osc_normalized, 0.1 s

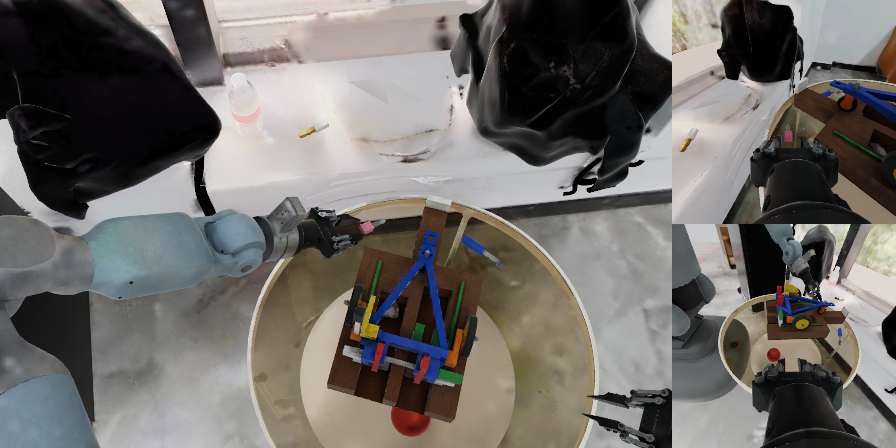R 414 -273 213, 5 71 -70, 100 1 9, 25. L 604 166 80, 59 -50 -63, -64 -77 0, 32. Camera 129 17 1232, 37 15 -92, 39 -92 0

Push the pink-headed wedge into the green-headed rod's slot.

[0.000, 0.000, 0.000, 0.000, 0.000, 0.000, 0.49, 0.007, -0.005, -0.018, 0.000, 0.000, 0.000, 0.38]
